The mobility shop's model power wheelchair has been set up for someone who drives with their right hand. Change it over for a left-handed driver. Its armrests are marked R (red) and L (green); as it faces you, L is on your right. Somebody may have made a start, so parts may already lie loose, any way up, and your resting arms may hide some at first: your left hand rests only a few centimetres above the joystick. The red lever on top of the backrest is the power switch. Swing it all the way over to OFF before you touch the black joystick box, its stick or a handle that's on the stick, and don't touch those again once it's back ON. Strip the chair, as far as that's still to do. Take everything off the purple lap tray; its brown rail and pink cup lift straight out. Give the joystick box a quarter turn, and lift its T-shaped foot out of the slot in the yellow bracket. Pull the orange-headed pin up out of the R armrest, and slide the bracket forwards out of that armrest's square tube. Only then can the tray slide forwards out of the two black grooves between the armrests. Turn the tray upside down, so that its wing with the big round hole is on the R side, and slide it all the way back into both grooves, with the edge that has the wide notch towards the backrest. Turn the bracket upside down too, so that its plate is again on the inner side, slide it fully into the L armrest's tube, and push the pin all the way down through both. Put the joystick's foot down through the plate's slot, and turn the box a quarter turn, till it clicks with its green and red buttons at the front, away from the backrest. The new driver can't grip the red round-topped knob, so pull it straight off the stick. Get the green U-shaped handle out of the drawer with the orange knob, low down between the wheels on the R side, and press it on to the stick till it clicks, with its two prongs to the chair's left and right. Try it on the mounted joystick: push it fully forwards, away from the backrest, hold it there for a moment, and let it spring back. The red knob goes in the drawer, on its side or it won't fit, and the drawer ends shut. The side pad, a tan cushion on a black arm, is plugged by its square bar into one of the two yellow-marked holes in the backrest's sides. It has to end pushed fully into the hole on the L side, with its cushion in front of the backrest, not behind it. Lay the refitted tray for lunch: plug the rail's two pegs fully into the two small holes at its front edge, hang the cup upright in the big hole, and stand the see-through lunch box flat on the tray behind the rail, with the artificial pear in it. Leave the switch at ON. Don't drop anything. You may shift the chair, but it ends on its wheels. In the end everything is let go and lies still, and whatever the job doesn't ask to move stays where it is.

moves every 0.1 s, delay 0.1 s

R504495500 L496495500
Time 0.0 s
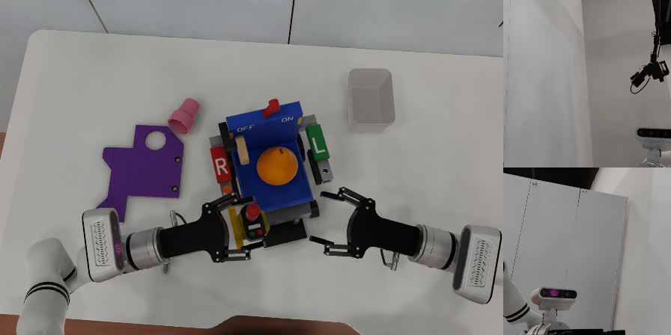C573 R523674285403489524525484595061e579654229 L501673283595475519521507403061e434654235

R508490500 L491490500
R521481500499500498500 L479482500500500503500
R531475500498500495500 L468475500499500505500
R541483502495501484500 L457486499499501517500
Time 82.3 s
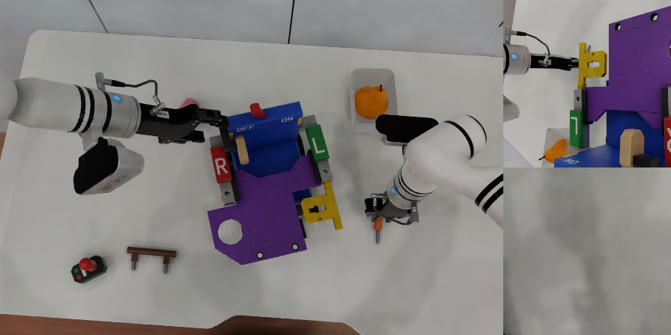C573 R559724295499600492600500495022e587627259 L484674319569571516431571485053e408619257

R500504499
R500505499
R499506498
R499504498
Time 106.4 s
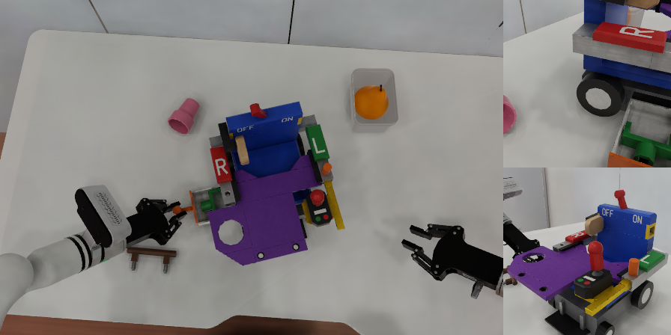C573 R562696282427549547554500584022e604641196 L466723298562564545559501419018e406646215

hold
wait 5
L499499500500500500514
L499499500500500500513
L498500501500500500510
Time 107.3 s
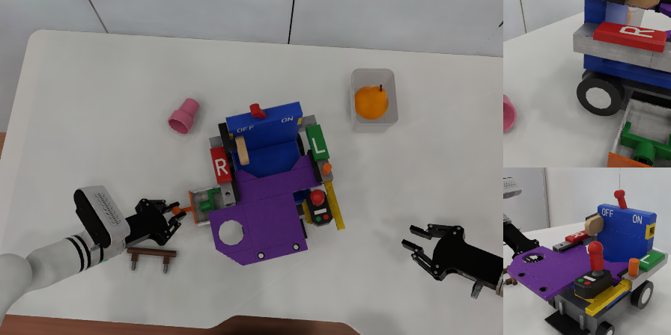C573 R562696282427549547554500584022e604641196 L466723298562564545559500419023e406646215

L498500501
L498500501
hold
L499499501
L496496499
L492494497
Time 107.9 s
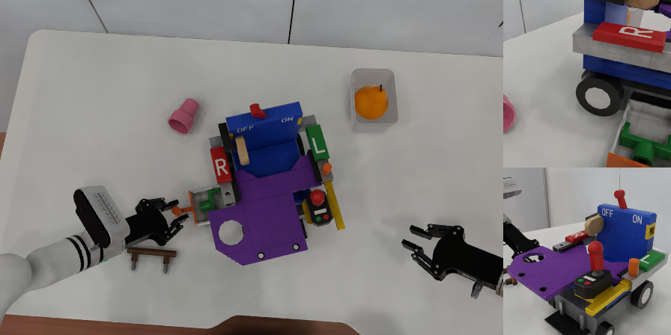C573 R562696282427549547554500584022e604641196 L466722298562564545558500419029e405645214

L484487491
L479480487500501501500
L490481493495506511500
L500489500495505513500
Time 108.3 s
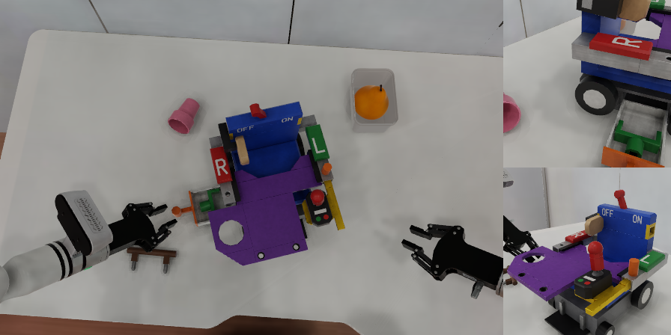C573 R562696282427549547554500584022e604641196 L461717293561567542558498418029e401641213

L508483509499512519500
L512488508491514525500
L520482517492519528500
L520485516491519526500
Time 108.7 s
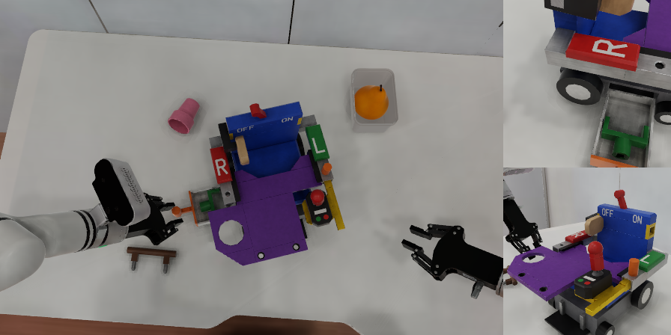C573 R562696282427549547554500584022e604641196 L466712295544586525545502411029e398629234

L521487513489518522500
L517490509492512515500e545487549
L514492506495507509500e533494528
L505498502497503504500
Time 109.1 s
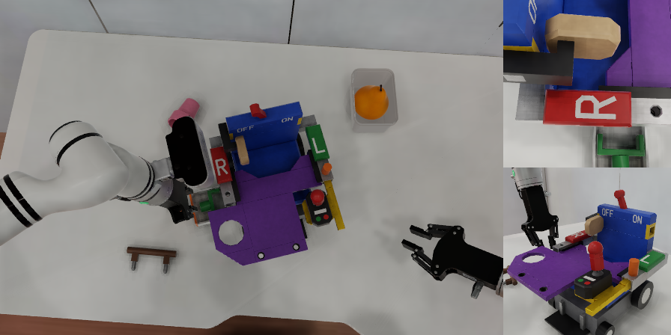C573 R562696282427549547554500584022e604641196 L472708299521597507525501403029e414622260

L504498502
hold
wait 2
L501504501
L502509501
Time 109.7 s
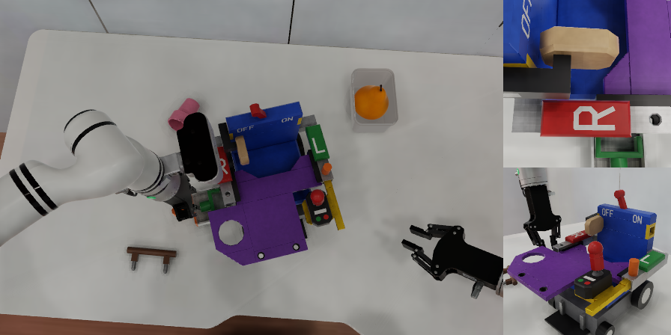C573 R562696282427549547554500584022e604641196 L473708299520598505523500403029e418622262

L504520500
L505529500500499500500
L505531500
L506528500
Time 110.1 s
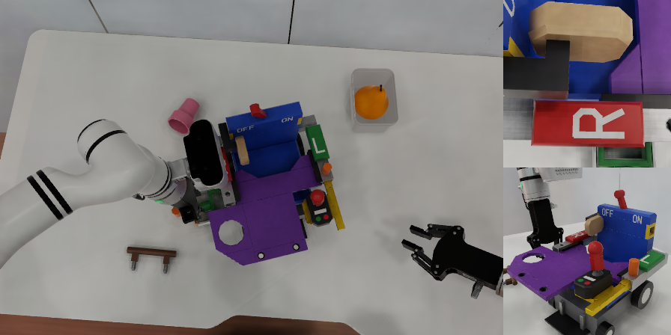C573 R562696282427549547554500584022e604641196 L475716300520598505524500403029e420625262

L505521500
L504516500
L501509501
L500503500
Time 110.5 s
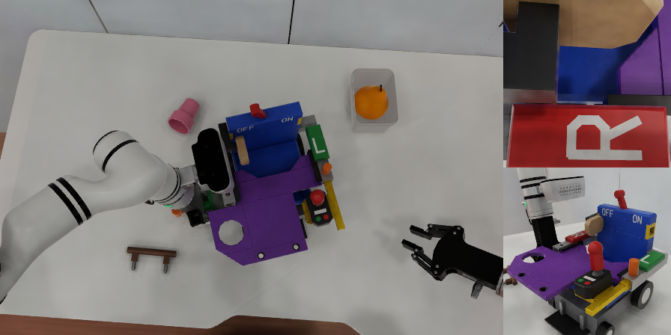C573 R562696282427549547554500584022e604641196 L477724300520598505524500403029e424629261

L500501500500500500471
L500501500500500500471
L500500500500500500482
L500500500500500500482
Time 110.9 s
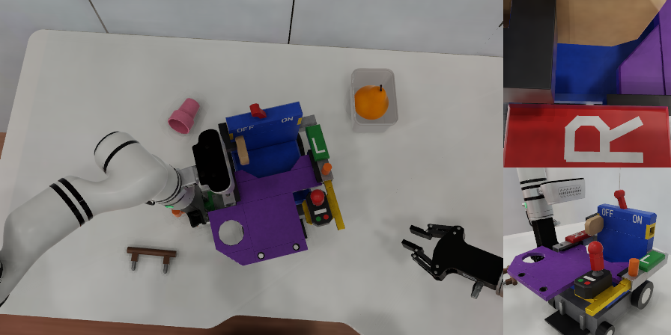C573 R562696282427549547554500584022e604641196 L477725300520598505524500403019e424630261

L499500501500500500482
hold
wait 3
R495496501502495497507 L500496500
R489493501505490495507 L500492500
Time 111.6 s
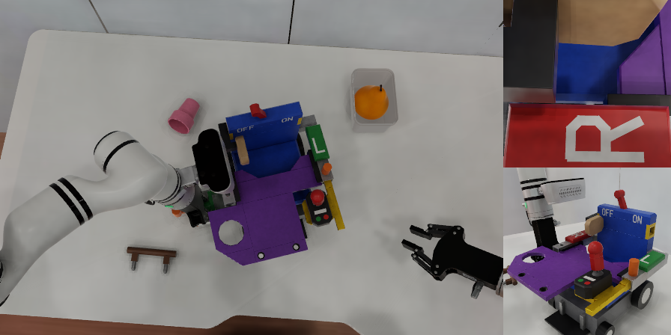C573 R562696282427550546553499585023e605641197 L477725300520598505525500403019e424629261

R477484502513479491505 L499481501
R467479502519470487500 L498473500
R461473504523465487500 L487475497
R460473503524463489500 L476481495
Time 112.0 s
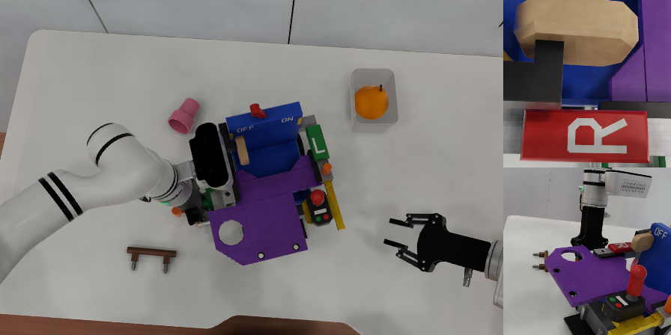C573 R551689283421553531520474594028e607639206 L476717299520598505524500403019e421626261

R459472504525462492500 L469478493499503499490
R459472504525461494500 L471471492499506496490
R459472504525462497500 L480462490499515488490
R458471504525462499500 L488456487498524482490
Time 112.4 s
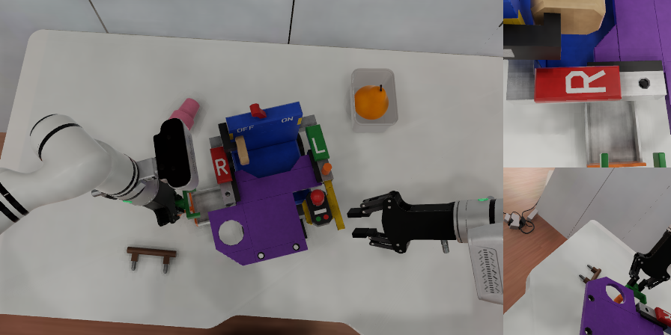C573 R535678284417556506466442574028e607636228 L466706296526597501514497401019e411621258

R459472503523463502500 L512468485499526476490
R460472503522465504500 L534483482500529472490
R471480501515475504500 L547486481501526474490
R480487500509484503500 L552481485502520477490
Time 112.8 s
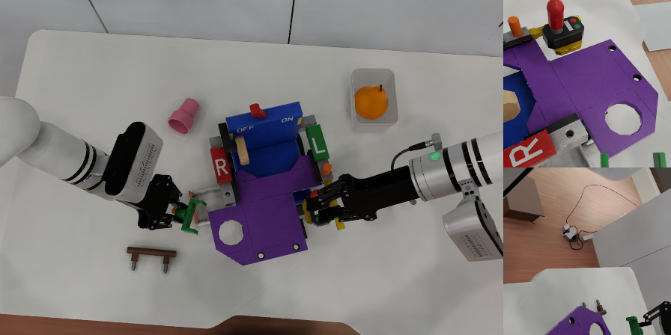C573 R520668286419556483441423527028e598630249 L473695290554582484470501405019e407621255

R491495499504493501500 L550475488502515481490
R496498499 L547471490502511485490
L544469492503509488490
L541469492503508489490
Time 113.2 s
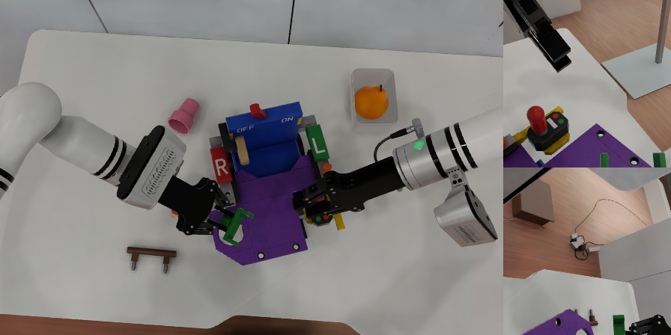C573 R516665286420556479440421516028e594627254 L492684285569567473453514413019e415625259

L529477494502506492490
L519485496502504495490
L508494498501502498490
L503497499e505504500
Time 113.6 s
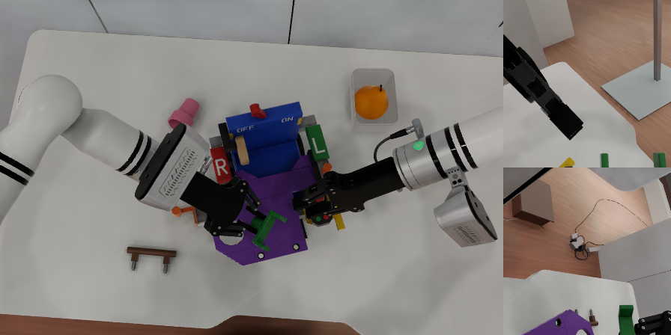C573 R516665286420556479440421516028e594627254 L503676283573561470448521417019e419625261

Le504504500
hold
hold
hold
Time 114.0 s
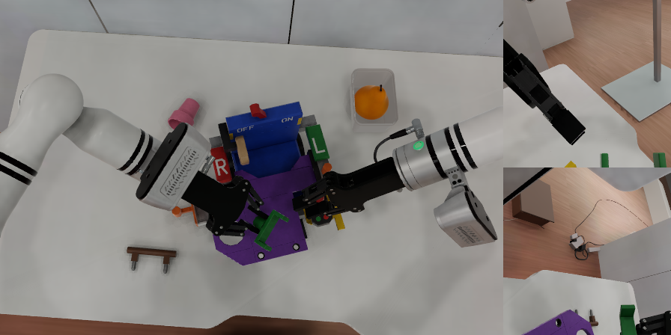C573 R516665286420556479440421516028e594628254 L503676283574561470448522417019e419626261

R492505498
R484509496501499500500
R481512494
R482512495
R487509496
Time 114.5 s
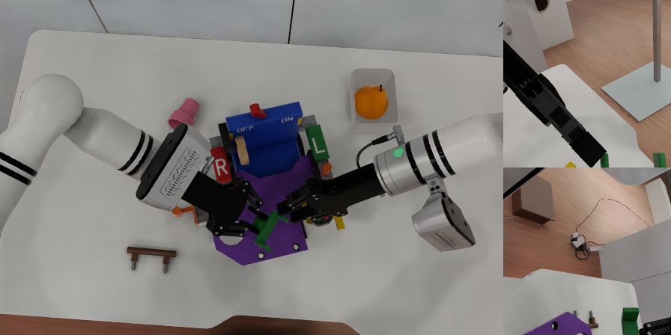C573 R510669285420556479440421515028e592630254 L503676283574561470448521417019e419626261

R491506497
R496503498
R499501499
R500501500500500499471
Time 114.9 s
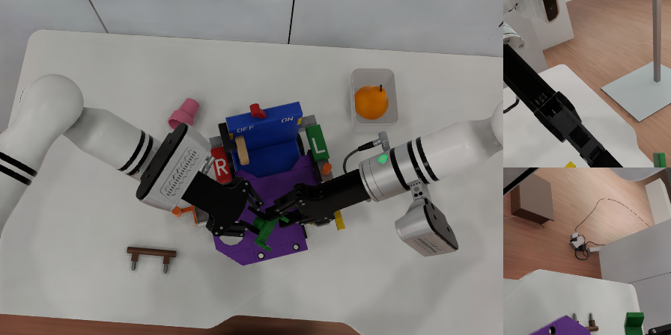C573 R507671284420556478440421515028e590632253 L503676283574561470448521417019e419626260

R500501500500500499471
R500500500500500500483
R499499500500500500485
R499499500500500500485
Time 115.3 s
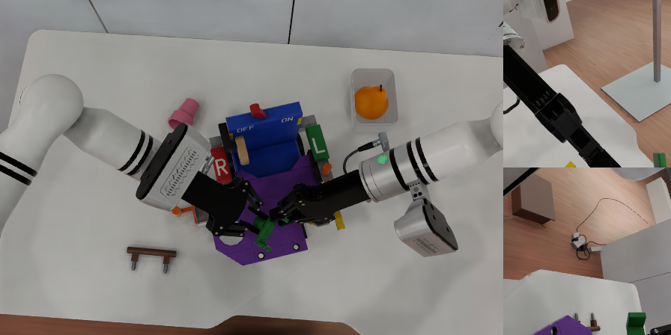C573 R507672284421557478440422515015e590632253 L503676283574561470448521417019e419626260

R500499500500500500485
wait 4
L501500500500500500514
L500500500500500500507
L500500500500500500505
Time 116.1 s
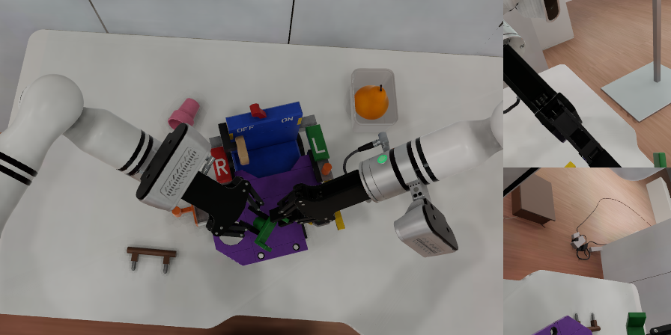C573 R507671284421557478440422516015e590632253 L503676283574561470448521417023e419626260

hold
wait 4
L497497501
L493494503
R504494500 L486489509499496500500
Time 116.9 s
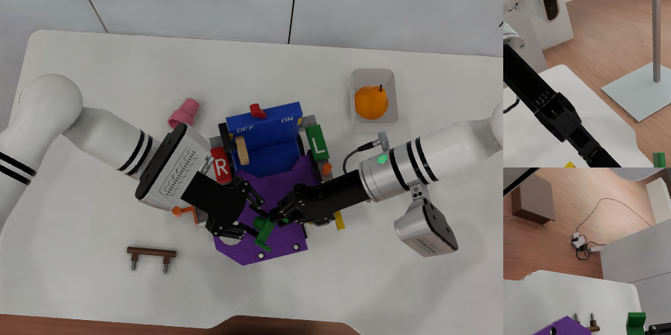C573 R507671284421557478440422515015e591632253 L503675283573561469448521417026e419626260

R507488500 L481485514498492499500
R517475500 L502503515494477495508
R524465499 L525523516489464492508
R528461500 L534532513487461488506
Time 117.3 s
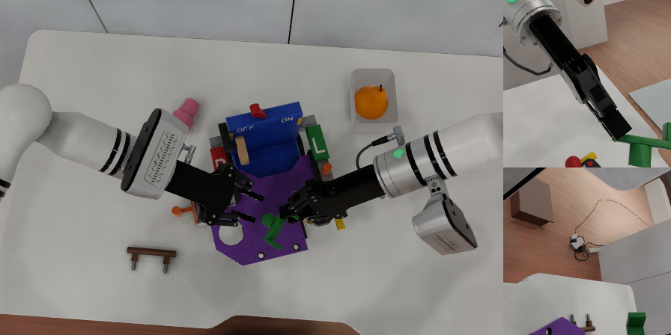C573 R512664284420557478440422516015e594629253 L502674289582556485471516406030e414630254

R528461499 L536531513487462485500
R521471499 L535526511489472486500
R513482499 L534520509492481489500
R506493499 L530514509496490494500
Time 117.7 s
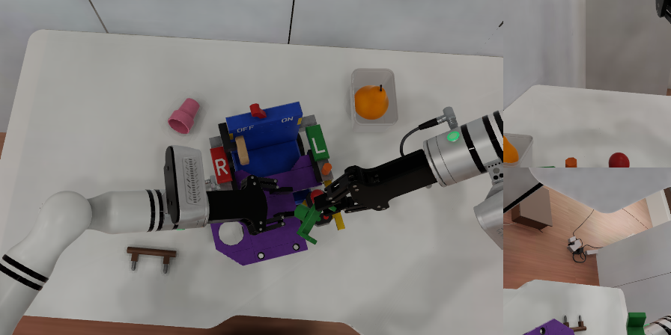C573 R521650284421557479440422515015e599621254 L516686294590541517519500402034e416647235

R502498500 L526512506499498498500
L520508505
L515506503
L508504502
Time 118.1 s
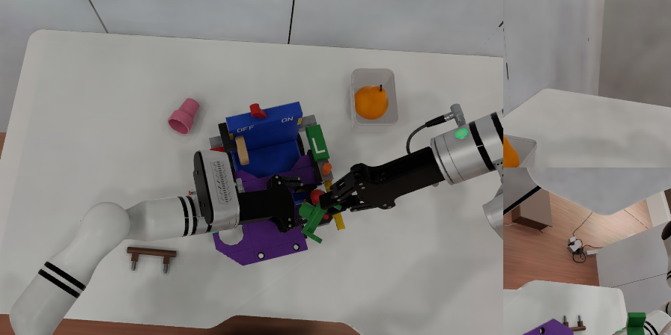C573 R522649284421557479440422515015e600620254 L526690296590538521524497403034e424651234

L503501501
L500501500500500500466
L500501500500500500466
L500501500500500500479
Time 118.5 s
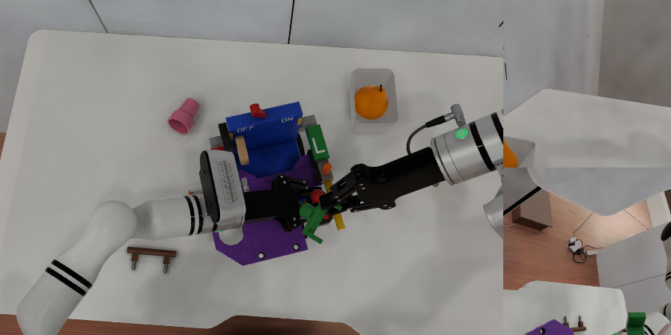C573 R522649284421557479440422515015e600620254 L527691296590538521523497403020e426652235

L500500500500499500481
L500500500499499500481
L500500500500500500481
hold
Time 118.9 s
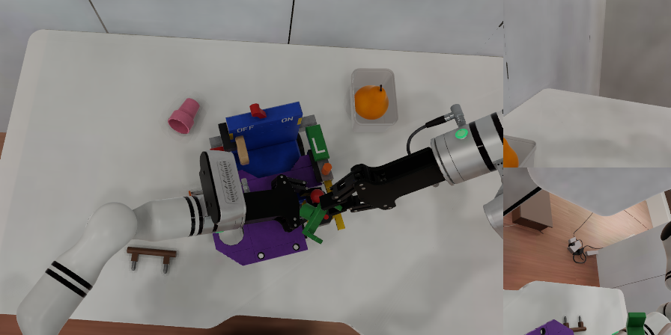C573 R522649284421557478440422515015e600620254 L527691296590538521524497403019e425652234

hold
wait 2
L498493500
L497484499
L497480499
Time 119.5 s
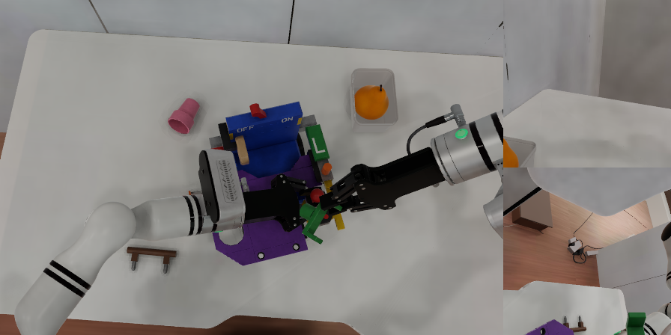C573 R522649284421557478440422515015e600620254 L527689296590538521524496403019e425651235

L497480500
L490490501506503504490
L483498501511506506490
L466501502522512512490
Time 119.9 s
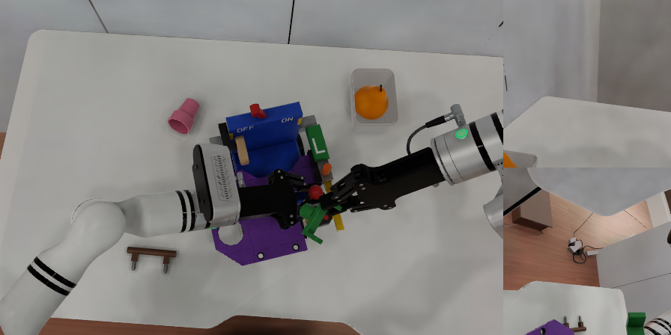C573 R522649284421557478440422515015e600620254 L524683296590539520521503402019e420648236

L454500502531517516490
L448501503534520518490
L449502502534523518490
L454501502534525518490
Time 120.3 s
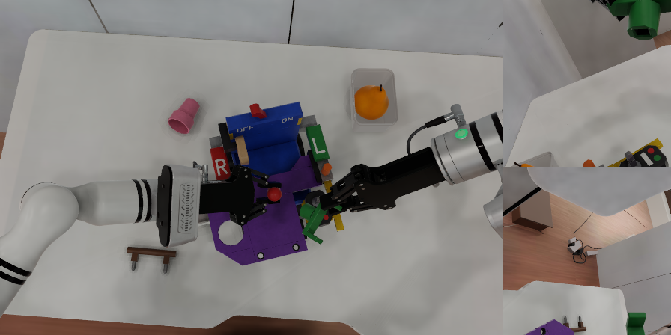C573 R522649284421557478440422515015e600620254 L506683297585549517489549414019e411642237

L459502502533526518490
L466501502532527517490
L470501502532528516490
L472501502531530515490
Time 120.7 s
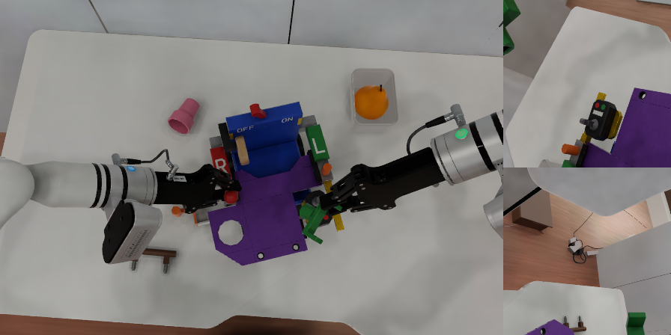C573 R522649284421557478440422515015e600620254 L491683298578562512446575462019e405635240

L472501502530531516490
L473500503529532515490
L473501502528533514490
L476507503526533513490
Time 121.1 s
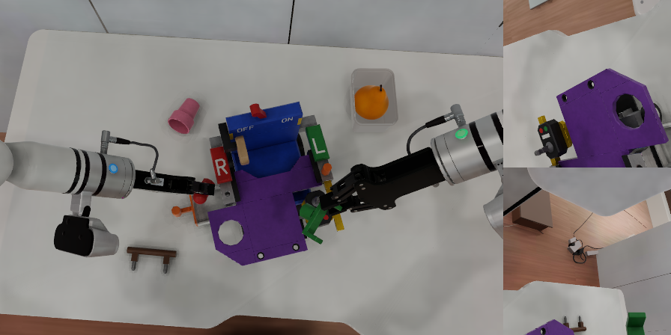C573 R522649284421557478440422515015e600620254 L481684298569572507429564529019e403629244

L479513502526535513490
L487525501524537512490
L492534501523537512490
L500543500521538511490
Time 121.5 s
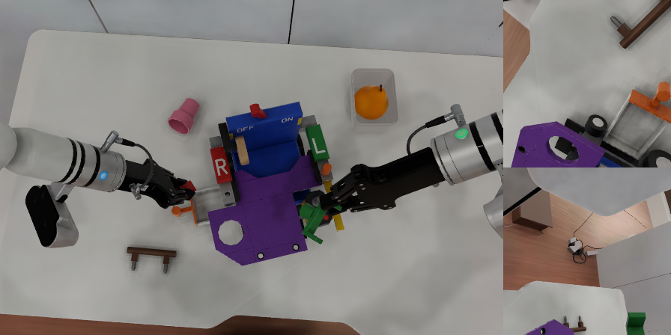C573 R522649284421557478440422515015e600620254 L473691299558582503453530583019e405627249

L504549500521539510490
L510544501514529507490e525516510
L514537502509519505490
L519527504504509502490
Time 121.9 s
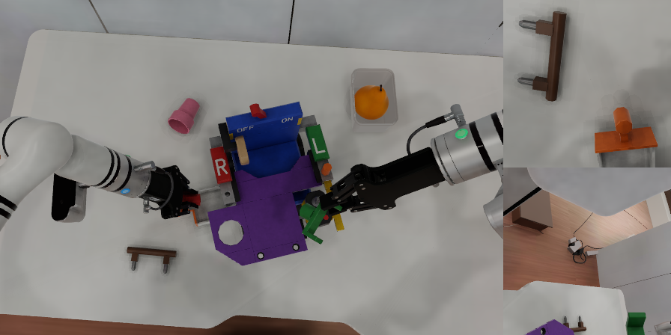C573 R522649284421557478440422515015e600620254 L475710300548588499498502600019e413631253

L519521504
L512511503
L504503500
hold
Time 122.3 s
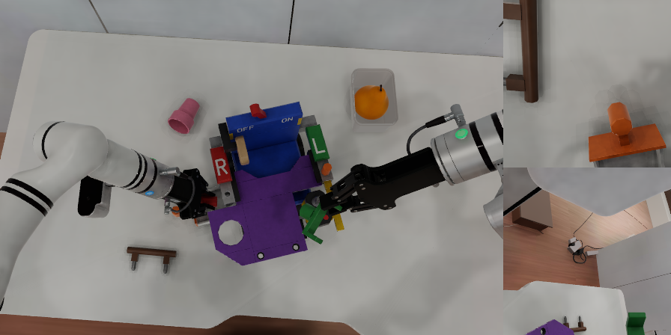C573 R522649284421557478440422515015e600620254 L481716301547588499502500600019e420634255

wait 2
L499503500
L499506500
L500507500
L501507499
L501507499
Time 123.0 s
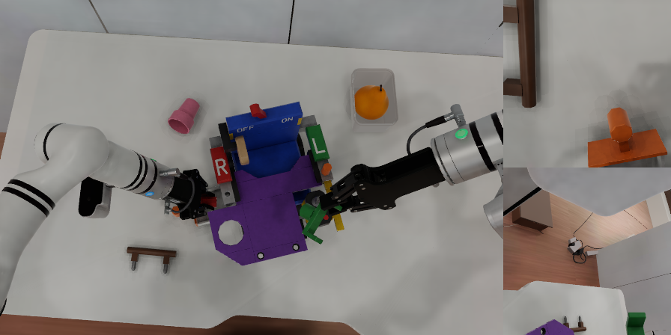C573 R522649284421557478440422515015e600620254 L480718301547588499502500600019e420634255

L501507500
L500507500
L501507500
L501507499
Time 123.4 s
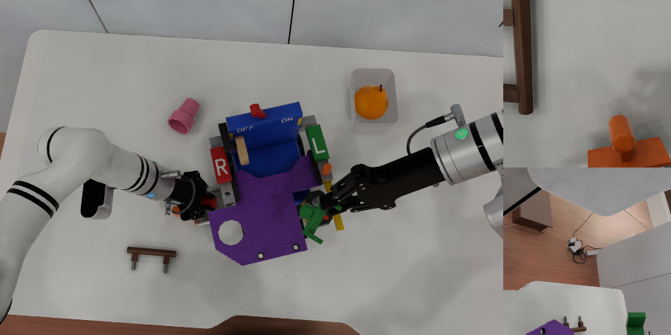C573 R522649284421557478440422515015e600620254 L480721301547588499502500600019e422635255

L501507499
L501507499
L501507499
L501504500
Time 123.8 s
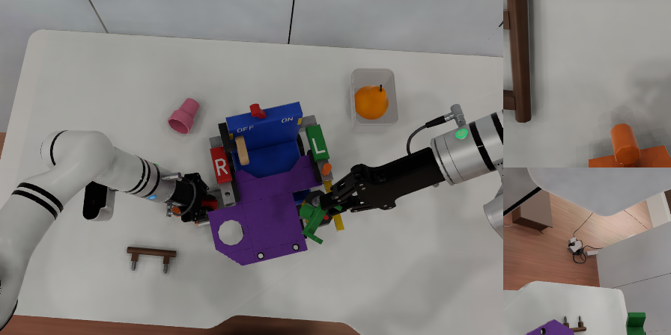C573 R522649284421557478440422515015e600620254 L480724301547588499502500600019e423636255

hold
hold
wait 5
R501506502495504498490 L500500500500501500514
R503512505491508495490 L500500500500501500510
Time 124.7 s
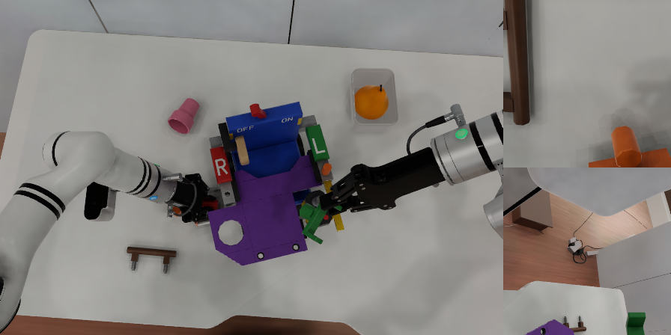C573 R522649284421557478439422517015e599620254 L480724301547588499503500600020e423636255

R505526512481517488490 L500500499500500500508
R506536516472524484490
R507540519471528483490 L497495500
R507542519470530482490 L494490500
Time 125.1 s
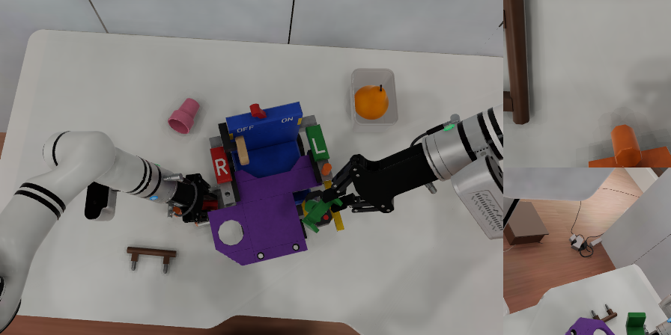C573 R525661288426564480438446558015e598620256 L481724301547588499503500600028e423636255

R507542519472531482490 L486478500
R505539518474530483490 L481469500
R503528513483522489490 L483463505494485495500
R501517508490514493490 L489461506488470490500
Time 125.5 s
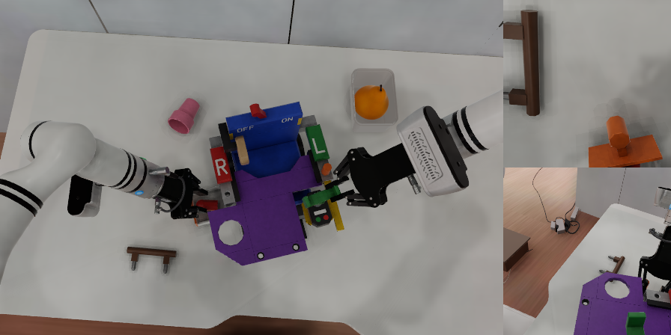C573 R529678296434573483466491593015e594620259 L476714301549587499498502600028e417633254

R500508504495506497490 L494466507482464487500
R499503502 L499470507479462485500
L501472508477462483500
L501472507476464482500
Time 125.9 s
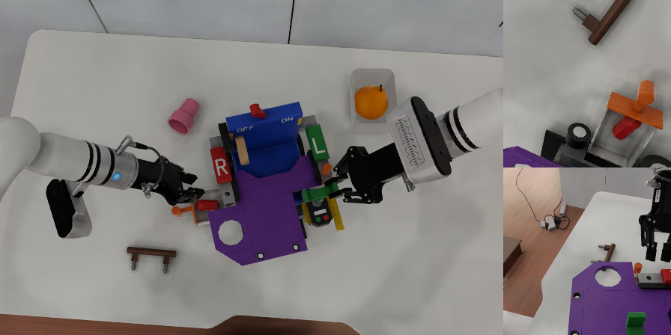C573 R529681297436575484474499596015e592620260 L476700304564577506451534580028e410633249

L501472507473465481500
L502472507472467480500
L501473507471470480500
L501475506471473480500
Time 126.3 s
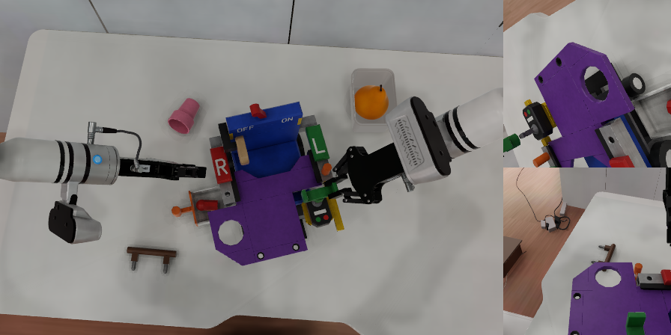C573 R529681297436575483474499596015e592620260 L477688308578561514438574526028e407634244

L501482505480482486500
L501489502487489491500
L500495501493495495500e503505498
Le504504499
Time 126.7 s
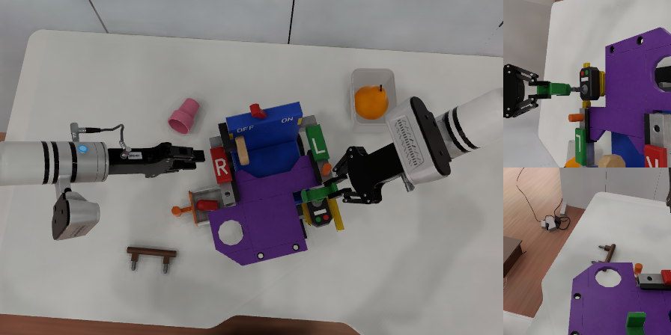C573 R529681297436575483473499596015e592620260 L478681310584550518451586490028e406635242

hold
hold
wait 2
R500502500
R501505499500501498490
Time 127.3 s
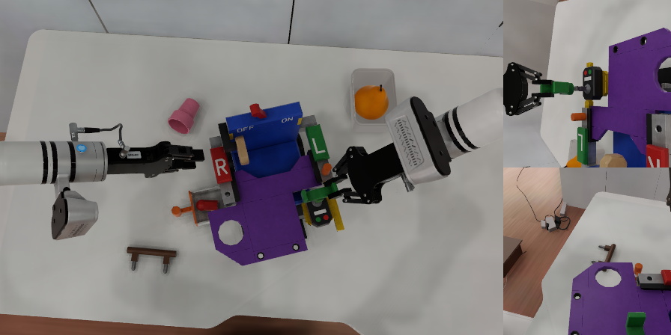C573 R529681297436575483473499596015e592620260 L478681310585550518451587489028e407636242

R501505500
R501505500
R500506500
R500506500
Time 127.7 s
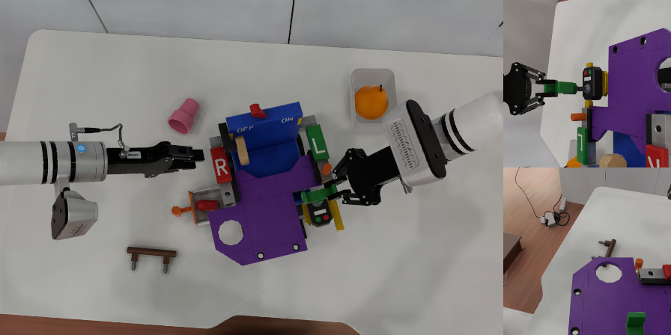C573 R529683297437576484474499597015e592621259 L478681310585550518451587489028e407636242

R500506501
R501506500
R500506500
R501506500
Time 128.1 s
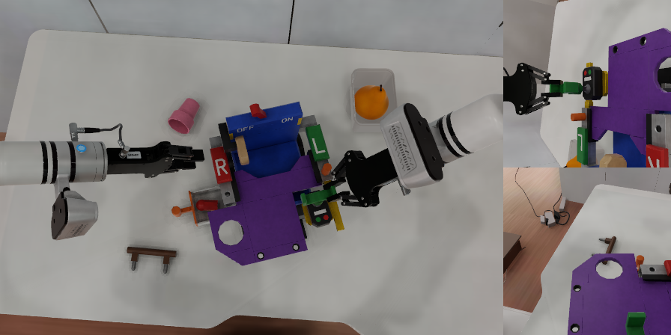C573 R529686297437576484474499597015e592622259 L478681310585550518451587489028e407636242

R501506500
R501507500
R501505500
R501502501
